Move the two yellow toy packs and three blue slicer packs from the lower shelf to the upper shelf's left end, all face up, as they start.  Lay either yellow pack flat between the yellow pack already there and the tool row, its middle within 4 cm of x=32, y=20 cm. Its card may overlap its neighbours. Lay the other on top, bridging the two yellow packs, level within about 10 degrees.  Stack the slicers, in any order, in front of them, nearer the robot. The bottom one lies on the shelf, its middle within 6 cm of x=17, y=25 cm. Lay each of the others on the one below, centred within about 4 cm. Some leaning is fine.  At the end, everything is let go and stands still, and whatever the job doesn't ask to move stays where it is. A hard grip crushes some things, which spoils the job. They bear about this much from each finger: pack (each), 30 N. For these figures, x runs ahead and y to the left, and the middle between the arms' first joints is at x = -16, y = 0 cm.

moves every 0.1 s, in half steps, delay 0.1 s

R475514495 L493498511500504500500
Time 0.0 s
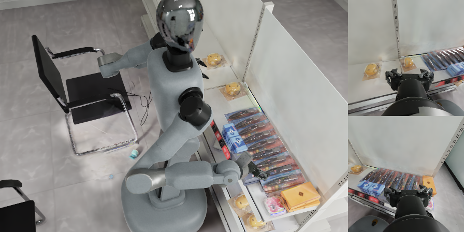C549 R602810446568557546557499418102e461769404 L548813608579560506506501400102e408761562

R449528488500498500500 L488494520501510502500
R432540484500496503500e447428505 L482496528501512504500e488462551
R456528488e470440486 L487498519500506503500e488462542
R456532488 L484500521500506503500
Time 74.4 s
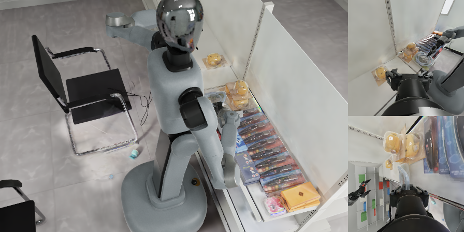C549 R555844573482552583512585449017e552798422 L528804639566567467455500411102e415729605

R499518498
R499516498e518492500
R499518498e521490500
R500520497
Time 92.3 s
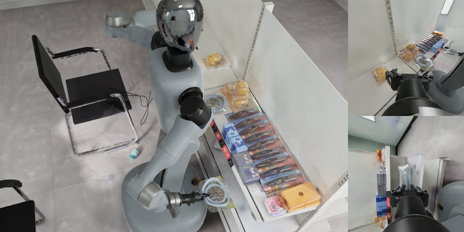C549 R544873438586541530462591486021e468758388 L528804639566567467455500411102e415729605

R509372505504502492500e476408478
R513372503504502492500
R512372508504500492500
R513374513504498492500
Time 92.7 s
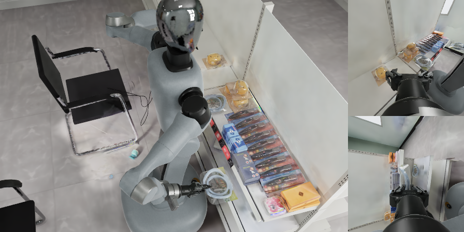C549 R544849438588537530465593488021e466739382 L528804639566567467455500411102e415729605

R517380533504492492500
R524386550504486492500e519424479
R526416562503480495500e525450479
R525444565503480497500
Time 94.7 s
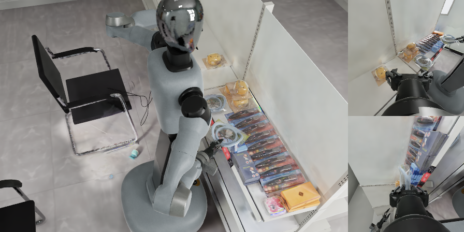C549 R559822490555534576480594473021e495739367 L528804639566567467455500411102e415729605

R521482579503476495500e520562512
R517484551503484497500e509542511
R517486551503484497500
R514490567502478499500
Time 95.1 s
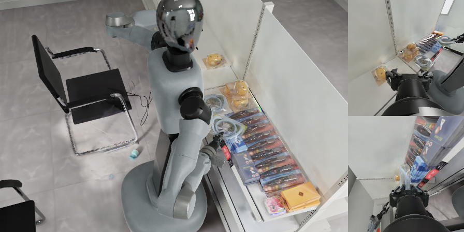C549 R560822502543535584483594470021e498749369 L528804639566567467455500411102e415729605

R519488576502476496500
R515486552502486496500
R511488551503486497500
R502492568500478500500
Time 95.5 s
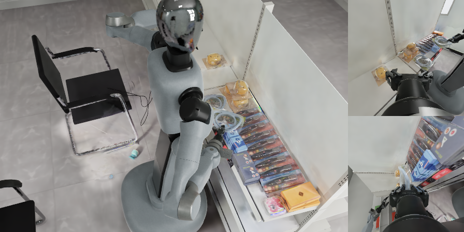C549 R562822514531535588488594467021e503761373 L528804639566567467455500411102e415729605

R510490578500478497500
R511486553503486497500e515556534
R504490551502486499500
R500496565499480498500
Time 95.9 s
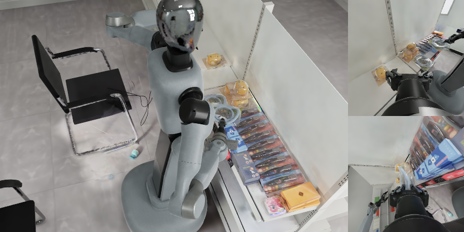C549 R562822526518537591493593464021e508773380 L528804639566567467455500411102e415729605

R503490578502476499500
R505490553502486499500
R504494551500486497500
R494498565499480498500e568542547
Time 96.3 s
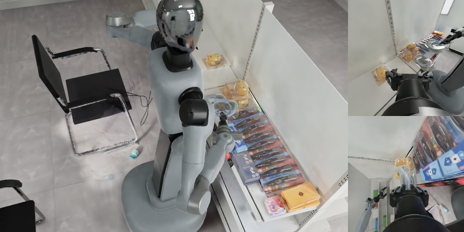C549 R561823538506539592498592461021e515785389 L528804639566567467455500411102e415729605

R499494577500478500500e586544556
R498494551500486500500
R501500551499488498500
R493510563497484500500e566524551
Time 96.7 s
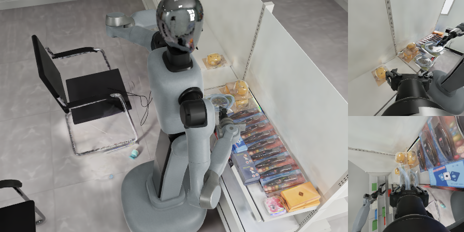C549 R560825550494541591502591459021e527792399 L528804639566567467455500411102e415729605

R498506575499484498500e581522560
R499506548500490497500
R497510547499492498500
R492524556497492500500e550512550
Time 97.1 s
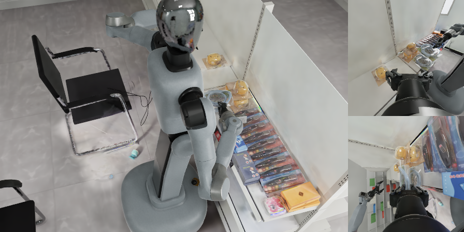C549 R559828561486543589506590457021e538796409 L528804639566567467455500411102e415729605

R496522566499492498500e560508556
R498514538499494498500
R502520524
R501530520500498500500
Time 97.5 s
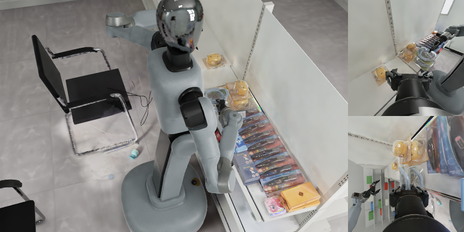C549 R558833570483545588508589456021e546798417 L528804639566567467455500411102e415729605

R498532520e536492515
R502516514e542486507
R504516505
R504516502
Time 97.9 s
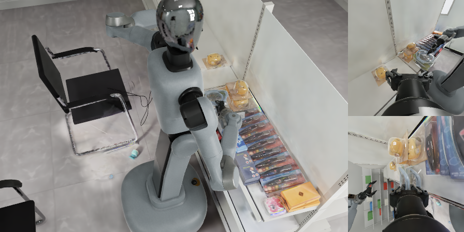C549 R557839573482546587508589455021e550797419 L528804639566567467455500411102e415729605

R504514502
R501508504e523490502
R501504504e527488501
R504506502
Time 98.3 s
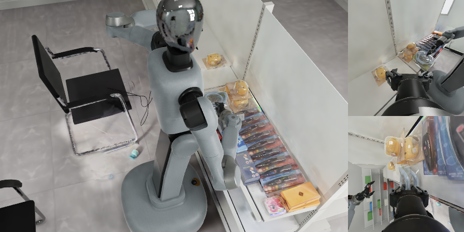C549 R557843573482546587508589455021e552797420 L528804639566567467455500411102e415729605

R504506502
R504506502
R501502502e518492500
Re518490500
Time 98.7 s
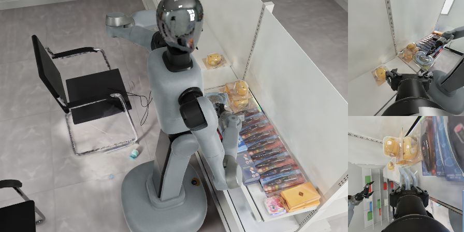C549 R558844574482545587508589455021e553796420 L528804639566567467455500411102e415729605

hold
hold
hold
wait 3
R500500500500498500516
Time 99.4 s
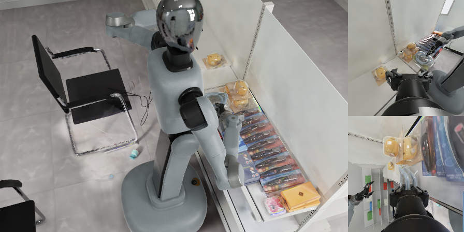C549 R558844574482545587509589456021e555795420 L528804639566567467455500411102e415729605

R500500500500498500516
R503498500500500500512
hold
hold
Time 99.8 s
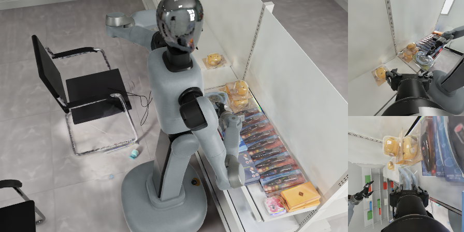C549 R558845573481545587509589455035e556795419 L528804639566567467455500411102e415729605

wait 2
R504492483499500498500
R509486467496500498500
R513478453495500497500
R513472450497502497500
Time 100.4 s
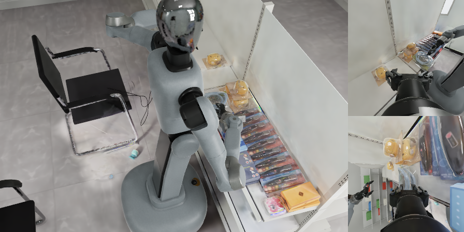C549 R559843569482547586509588453035e556793415 L528804639566567467455500411102e415729605

R515446443502512499500
R516426435506522500500
R513432434506524500500
R514450439506524500500
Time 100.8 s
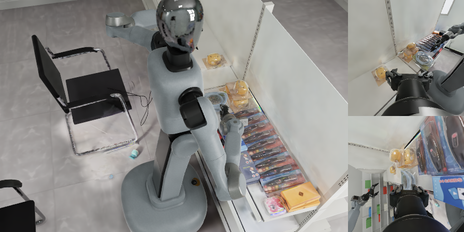C549 R563832557492547588505588454035e553787402 L528804639566567467455500411102e415729605

R515462443504522502500
R518470441503524500500
R525472440502526499500
R519478445500522500500
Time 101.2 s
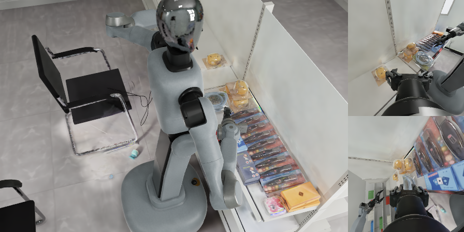C549 R569825545508544589497590456035e546779389 L528804639566567467455500411102e415729605

R517480442501522502500e457464455
R516482435503526500500e452458452
R513488437502524499500
R504492436500522500500
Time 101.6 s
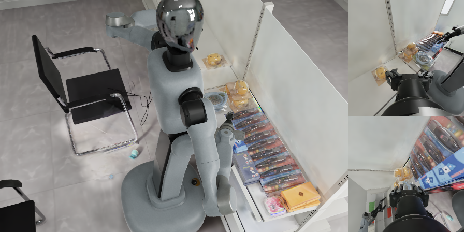C549 R573821532525543587489590458035e538770379 L528804639566567467455500411102e415729605

R502494431502522499500
R498496429503522500500
R492502428501522502500
R488504427500522500500e473446471
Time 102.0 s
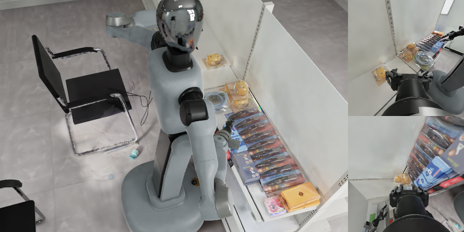C549 R575819518540541582483591462035e534759372 L528804639566567467455500411102e415729605

R485508426500522500500e474448475
R488506455500512500500
R484510456501510502500
R488506439503518497500
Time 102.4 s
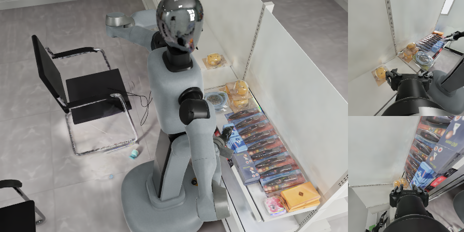C549 R573819506550540577479592466035e530750367 L528804639566567467455500411102e415729605

R480518426500520500500
R481516453500510503500
R483514454498510501500
R486510439502516499500e477476491
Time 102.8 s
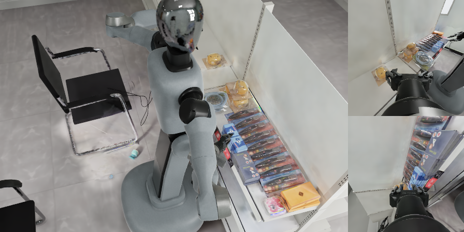C549 R572820495559538571477593470035e529743365 L528804639566567467455500411102e415729605

R478518427500518500500e471476490
R487516451498512501500
R486518455500512500500
R488516439502518499500
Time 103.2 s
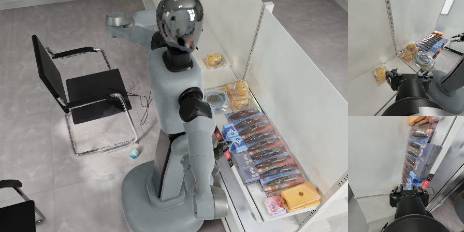C549 R569822484567537565474593474035e525739364 L528804639566567467455500411102e415729605

R481528427501520502500
R487518456500512500500e465494498
R489530459498510501500e450502500
R495538447500516500500
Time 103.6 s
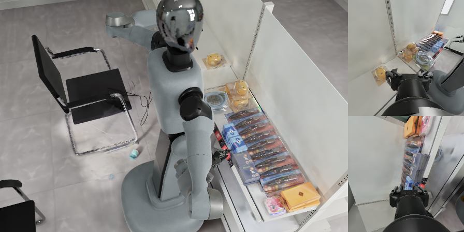C549 R567825473574535558472594478035e521739363 L528804639566567467455500411102e415729605

R492550434498520501500
R492532460498512501500
R494538471497510503500e444514508
R501552467500512503500e425526516
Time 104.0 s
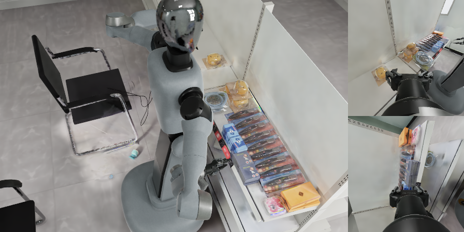C549 R566833464579536550469593481035e512741364 L528804639566567467455500411102e415729605

R501568457498516504500
R500544472497510503500
R501546483498508501500
R506562485498508504500e447538526
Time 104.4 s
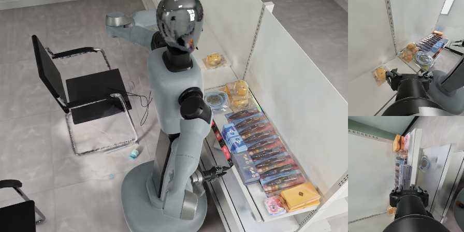C549 R567843458582538543466593483035e500746367 L528804639566567467455500411102e415729605

R506574482497510505500e442544533
R508544485498508501500
R508546488498506501500
R509562489498506504500
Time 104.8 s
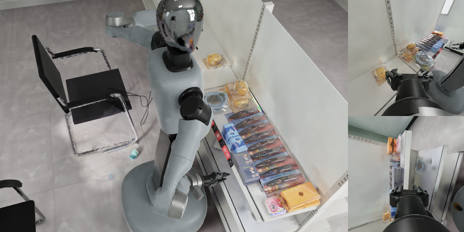C549 R568854455583540538463591484035e492754372 L528804639566567467455500411102e415729605

R508574488497508505500e464548538
R504548492497506503500e469530528
R508546488497506503500
R517560489498506504500
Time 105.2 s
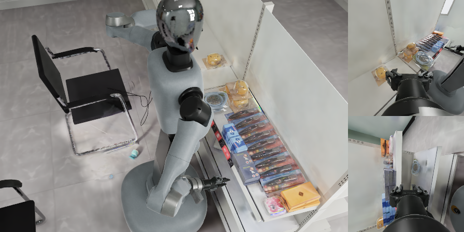C549 R569866454584543533460590484035e487761378 L528804639566567467455500411102e415729605

R518572490498508504500
R508548494e486532527
R513548494498504504500e491530526
R524558491500504506500
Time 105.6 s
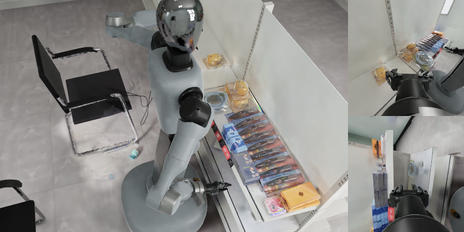C549 R572877452584546530457589485035e486769383 L528804639566567467455500411102e415729605

R534566490498504504500
R522544492
R523542496500502503500
R530554498500502506500
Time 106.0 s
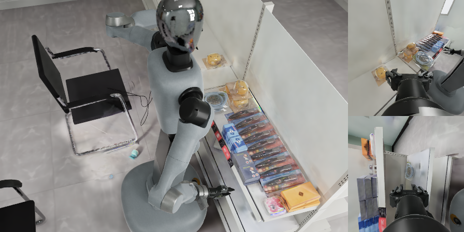C549 R578887451583548528454588486035e488776388 L528804639566567467455500411102e415729605

R541560497
R527538498e505530527
R528538500500502503500e507528528
R540546498500502506500
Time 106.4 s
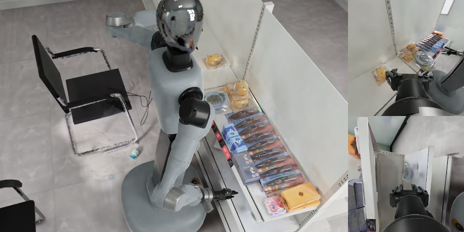C549 R584896451582550527452587486035e491783393 L528804639566567467455500411102e415729605

R556550498
R536532499
R531536500500500503500
R539546503500498506500
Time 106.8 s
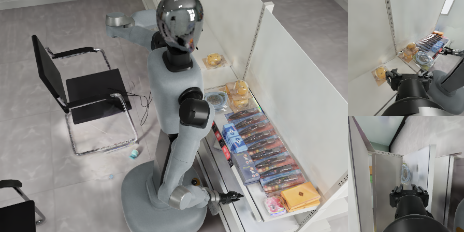C549 R593904451582551526451586486035e497789398 L528804639566567467455500411102e415729605

R557548502
R537530500500500503500
R533532501
R541544502501498504500
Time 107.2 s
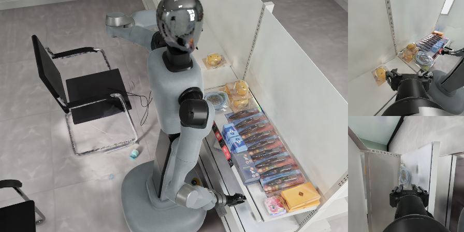C549 R601912451580553527449585486035e504794403 L528804639566567467455500411102e415729605

R552546503
R536532499498500504500e525522533
R524528501e519516529
R527526498
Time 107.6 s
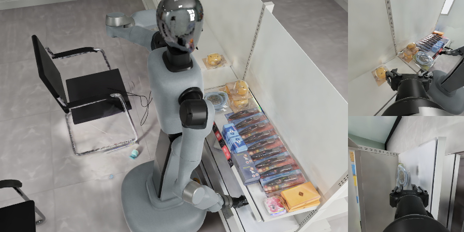C549 R609919452579555528447583485035e511799410 L528804639566567467455500411102e415729605

R528522500
R520520502500498503500
R513518503
R511514501
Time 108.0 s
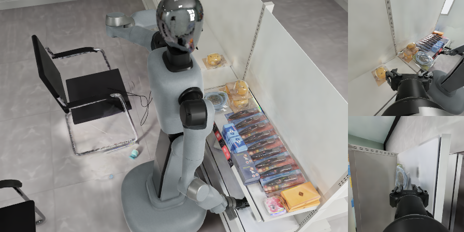C549 R615923451578556528446583486036e516801414 L528804639566567467455500411102e415729605

R508512504
R507510505
R508508504
R507510505
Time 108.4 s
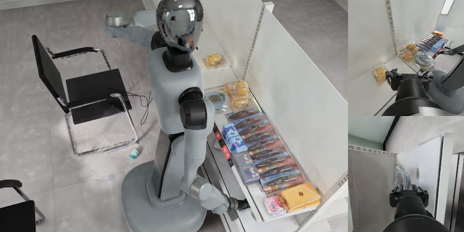C549 R617925451578556528445582485036e519802416 L528804639566567467455500411102e415729605

R505510503
R503506503
hold
R497502503
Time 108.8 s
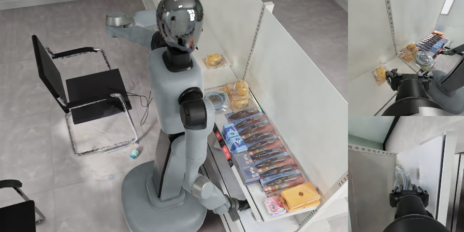C549 R618926451578556528445582486036e521803418 L528804639566567467455500411102e415729605

R497502503
R498500504
R498500504
hold
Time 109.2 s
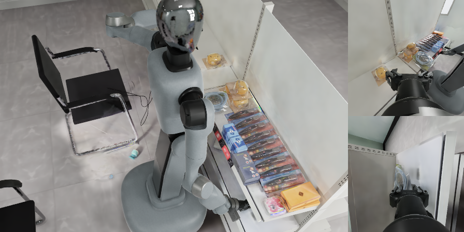C549 R618926451578556528445582485036e521803418 L528804639566567467455500411102e415729605

hold
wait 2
R503504503
R505506506
R508506509500500503500
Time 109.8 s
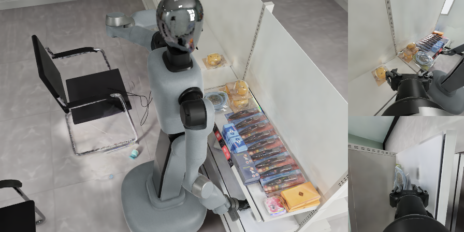C549 R618927452578557528445582485036e521803419 L528804639566567467455500411102e415729605

R509506508
R507502505
R504506502
R501510502
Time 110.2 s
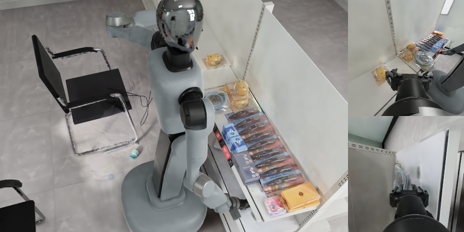C549 R619928454577557528444582485036e523804420 L528804639566567467455500411102e415729605

R504512505
R504508502
R502508499
R500510497
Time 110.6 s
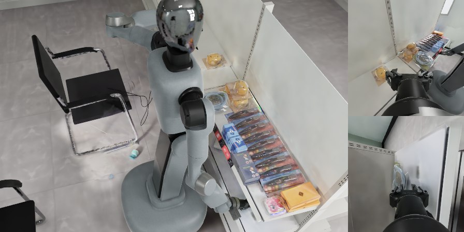C549 R620929454577557528445582485036e525805423 L528804639566567467455500411102e415729605

R500500500
R500500500500500500500
hold
R499502496
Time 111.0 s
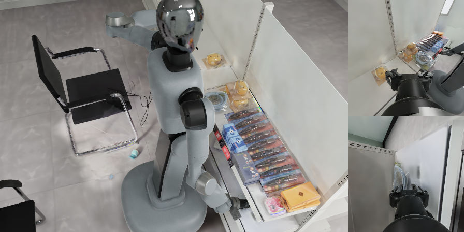C549 R620929454578556528445582486035e526805424 L528804639566567467455500411102e415729605

R515502503
R528502508
R536502512
R533502511
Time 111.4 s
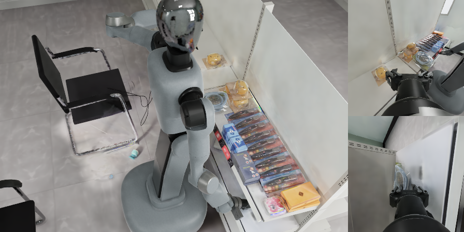C549 R624929455578556528446583486035e529805426 L528804639566567467455500411102e415729605

R533502509
R533502509
R530500508
R525496508500500497500
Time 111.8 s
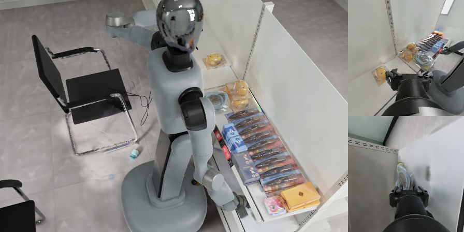C549 R631929458578556528445583486035e534805430 L528804639566567467455500411102e415729605

R514496504
R513494503
R517488504502500496500
R522482505502500493500
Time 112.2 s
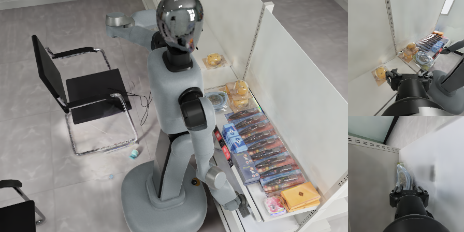C549 R634928459579555529447583486036e537805432 L528804639566567467455500411102e415729605

R519486505500502494500
R514490504
R507496502
R506496498
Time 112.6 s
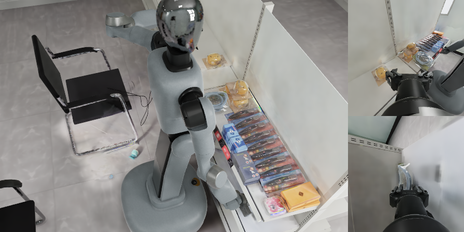C549 R636926460580553529449585487036e538805433 L528804639566567467455500411102e415729605

R504498499
R504498499
R504498499
R503498500
